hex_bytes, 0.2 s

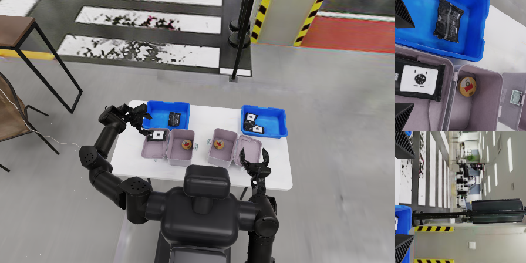R 327 1040 503, -1 -2 100, 100 4 1, 104. L -252 1165 685, 59 80 8, 12 1 -99, 103. Camera 1343, 2 87 49, 100 -2 0

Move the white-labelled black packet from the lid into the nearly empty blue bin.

8008008008008008000007B185F7D876F7F88AB000
